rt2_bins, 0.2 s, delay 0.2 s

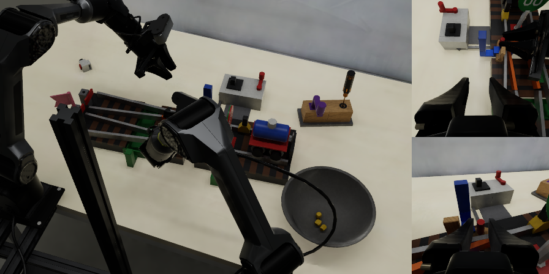R 367 -2 66, 93 -13 -35, -14 -99 0, 21. L 412 126 132, 13 -63 -76, -98 -19 -1, 30. Camera -360 -317 960, 57 25 -78, 40 -92 0

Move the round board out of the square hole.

0 119 129 134 128 128 128 202 128 128 128 128 128 128 179
